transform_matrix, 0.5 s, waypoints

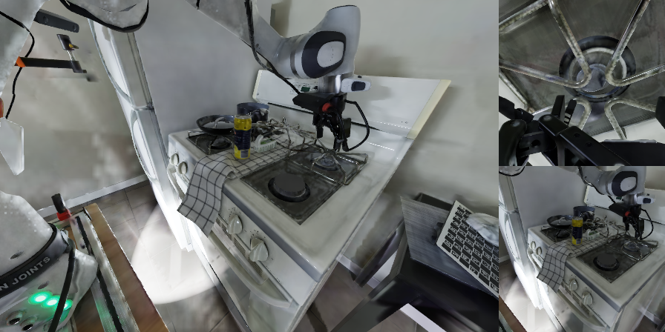R 717 -303 67, 18 -14 -97, 59 81 0, 87. Camera 136 -408 282, 67 52 -53, 63 -78 4
matrix: -0.784 0.593 0.182 0.717 0.577 0.805 -0.138 -0.303 -0.228 -0.003 -0.974 0.067; gripper: 0.087

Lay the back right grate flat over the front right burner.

matrix: -0.822 0.537 0.192 0.722 0.523 0.844 -0.121 -0.316 -0.227 0.001 -0.974 0.028; gripper: 0.088
